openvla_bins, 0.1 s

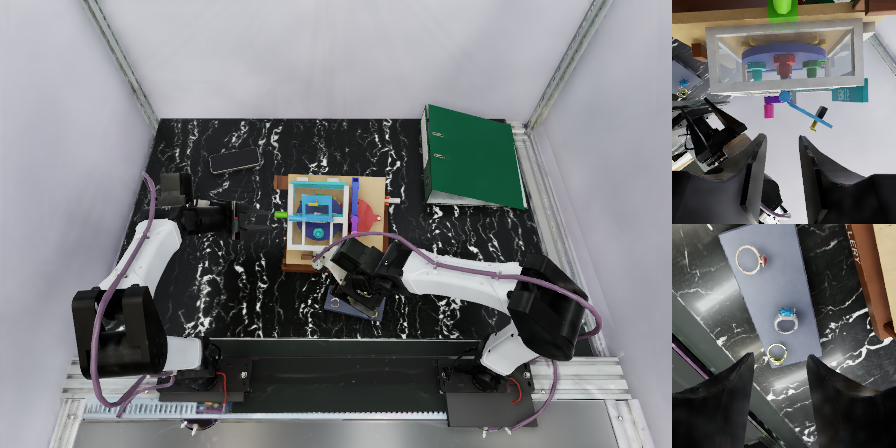R 66 171 942, -27 30 91, 47 -79 40, 43. L -160 -10 910, 73 -6 68, 4 -99 -12, 28. Camera 968, -1 -51 -86

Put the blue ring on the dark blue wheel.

128 128 128 128 128 128 123 128 128 128 128 128 128 81
